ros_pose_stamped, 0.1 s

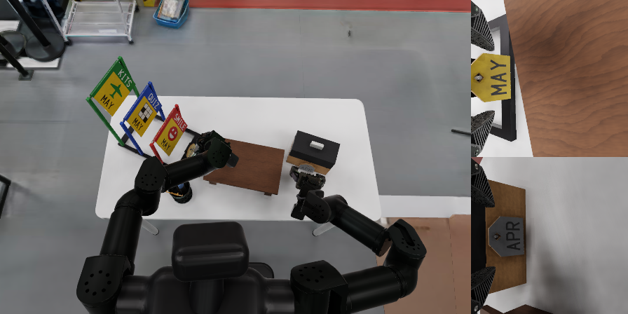R 479 -359 83, 62 -19 -76, 31 95 1, 76. L 562 128 54, 20 47 -86, -91 41 1, 76. Camera 35 -48 1315, 37 -1 -93, 2 -100 2
right_pose: {position: {x: 0.4786, y: -0.3586, z: 0.0826}, orientation: {x: 0.151, y: 0.927, z: -0.048, w: 0.341}}
right_gripper: {position: 0.0760}
left_pose: {position: {x: 0.5618, y: 0.1281, z: 0.0535}, orientation: {x: -0.520, y: 0.811, z: 0.151, w: 0.221}}
left_gripper: {position: 0.0760}

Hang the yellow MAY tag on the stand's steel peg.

right_pose: {position: {x: 0.4745, y: -0.3572, z: 0.0923}, orientation: {x: 0.151, y: 0.927, z: -0.049, w: 0.341}}
right_gripper: {position: 0.0761}
left_pose: {position: {x: 0.5570, y: 0.1107, z: 0.0875}, orientation: {x: -0.517, y: 0.812, z: 0.148, w: 0.225}}
left_gripper: {position: 0.0763}
